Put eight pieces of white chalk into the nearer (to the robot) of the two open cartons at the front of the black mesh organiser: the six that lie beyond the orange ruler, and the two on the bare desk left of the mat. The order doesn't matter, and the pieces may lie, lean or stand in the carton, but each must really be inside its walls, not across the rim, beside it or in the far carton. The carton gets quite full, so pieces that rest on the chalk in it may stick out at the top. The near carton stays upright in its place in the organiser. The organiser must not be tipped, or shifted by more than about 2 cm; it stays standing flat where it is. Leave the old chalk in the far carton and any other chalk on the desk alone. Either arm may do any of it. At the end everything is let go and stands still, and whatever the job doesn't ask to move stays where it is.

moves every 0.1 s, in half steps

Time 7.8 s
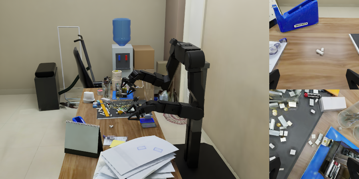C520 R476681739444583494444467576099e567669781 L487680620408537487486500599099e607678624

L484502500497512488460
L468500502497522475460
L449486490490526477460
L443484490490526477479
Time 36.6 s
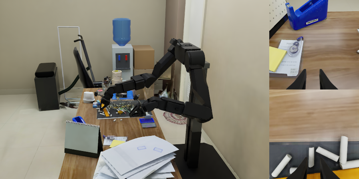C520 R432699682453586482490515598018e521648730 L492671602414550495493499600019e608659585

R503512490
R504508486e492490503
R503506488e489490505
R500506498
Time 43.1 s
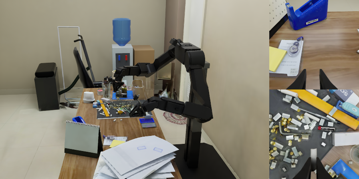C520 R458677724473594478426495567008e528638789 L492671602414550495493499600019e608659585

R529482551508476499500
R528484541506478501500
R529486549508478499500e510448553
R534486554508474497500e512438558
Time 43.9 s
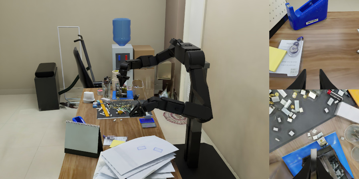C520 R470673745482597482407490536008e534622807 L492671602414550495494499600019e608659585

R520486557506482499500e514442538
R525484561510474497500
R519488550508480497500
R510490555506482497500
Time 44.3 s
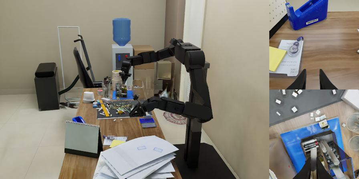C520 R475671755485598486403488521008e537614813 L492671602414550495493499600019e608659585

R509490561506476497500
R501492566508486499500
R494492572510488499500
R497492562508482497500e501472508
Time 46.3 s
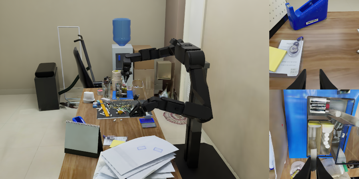C520 R478675779492600495401491488008e540607818 L492671602414550495494499600019e608659585

R494502497
R494500497
R496500496
R499502494
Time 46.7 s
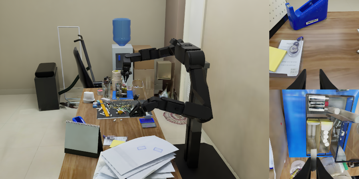C520 R477675780492600495401491489008e540607817 L492671602414550495494499600019e608659585

R499502492
R499500494
hold
hold
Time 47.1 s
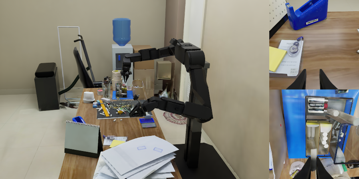C520 R477675779492599494401491489008e540608817 L492671602414550495494499600019e608659585

hold
R500514496
R501524494
R503524494500502498500
R506524497
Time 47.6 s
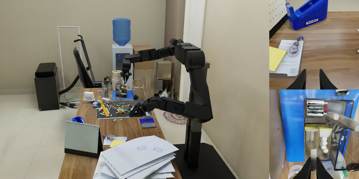C520 R476677778491599494401491489008e539609816 L492671602414550495494499600019e608659585

R504522500
R506524503e496496498
R504522500e494494497
R505520509506498499500
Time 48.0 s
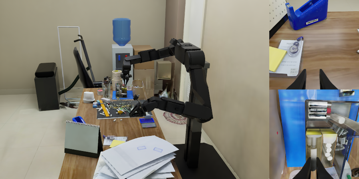C520 R477682777492599493401491489008e539609816 L492671602414550495494499600019e608659585

R499512506
R502510504
R504508502
R504508500
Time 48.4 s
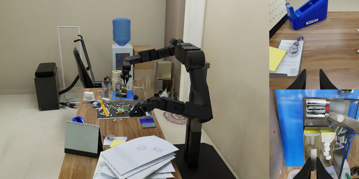C520 R476682778491599494401490489008e539610816 L492671602414550495494499600019e608659585

R504508500
R504508500
R504508502
R506506503
R504506500
R504504500
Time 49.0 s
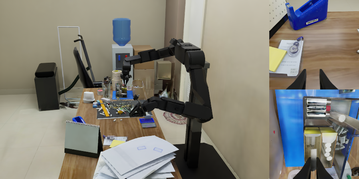C520 R476683778491599495401491489008e539610816 L492671602414550495494499600019e608659585

hold
hold
hold
R502500500500500500513
R500500500500500500513
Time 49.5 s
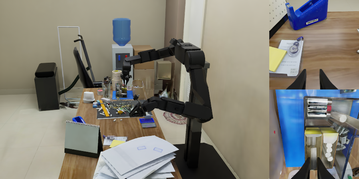C520 R477683778491599495401491489010e539610816 L492671602414550495494499600019e608659585

R500500500500500500510
hold
hold
hold
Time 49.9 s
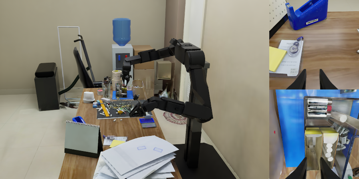C520 R477683778492599495401491489019e539610816 L492671602414550495494499600019e608659585

hold
R494494499
R490486499
R489456493
R487424487496504502500
R483426468493514505500
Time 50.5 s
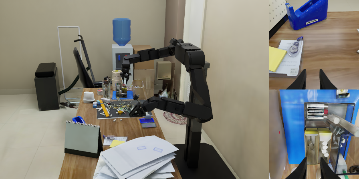C520 R476676775493600493400493493019e537607815 L492671602414550495494499600019e608659585

R492444449491524507500
R505466456494518503500
R504476448492516503500
R494480441489526505500
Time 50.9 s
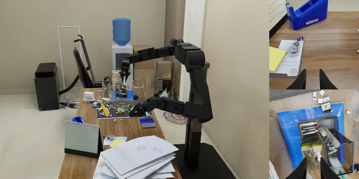C520 R474671766489599490401490513019e537606815 L492671602414550495494499600019e608659585

R500486446490518503500
R501496436488516503507
R488502422486526502507
R494498431488514501500
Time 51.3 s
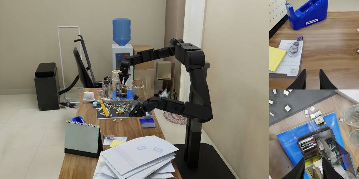C520 R472672756485598487405490531025e535609813 L492671602414550495494499600019e608659585

R483494432486514502500
R467496438486528502500
R476498445488518501500
R472502441486516500500
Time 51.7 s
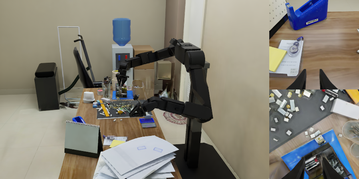C520 R467673745482597482411491544025e531614808 L492671602414550495494499600019e608659585

R459504449486528502500
R463504454488524503500
R466506448488520501500e472516465
R455506451488528501500e470516460
